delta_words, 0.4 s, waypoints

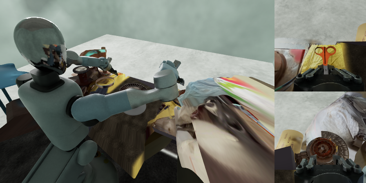R 344 653 1017, 52 71 48, 68 0 -74, 42. L -217 831 1467, 34 76 55, 85 -1 -52, 12. Camera 841, 0 58 81, 100 0 0

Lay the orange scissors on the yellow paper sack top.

R right 0 open 1 L right 1 away 1 tipaway 0 close 12
